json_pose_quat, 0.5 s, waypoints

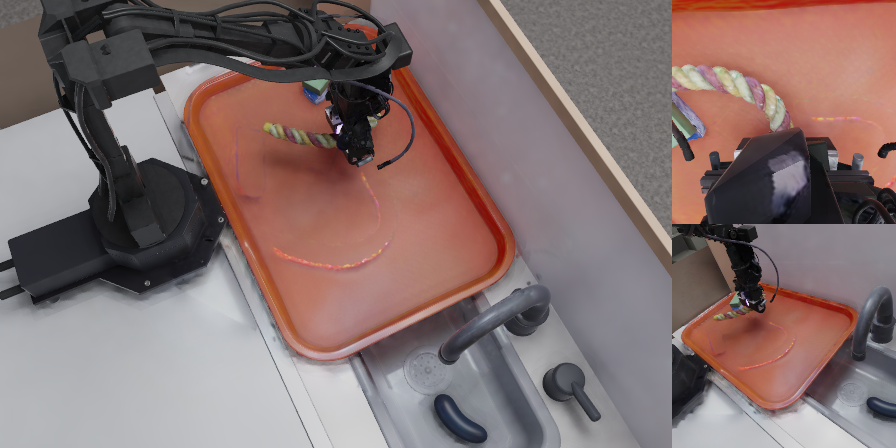R 257 3 116, -2 -1 -100, -1 -100 1, 9. Camera 68 -390 882, 16 35 -92, 91 -40 0
{"arm": {"position": [0.257, 0.003, 0.116], "rotation": [0.003, 1.000, -0.003, -0.012], "gripper": 0.009}}

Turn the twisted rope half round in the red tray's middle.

{"arm": {"position": [0.259, 0.004, 0.124], "rotation": [0.003, 1.000, -0.004, 0.004], "gripper": 0.000}}
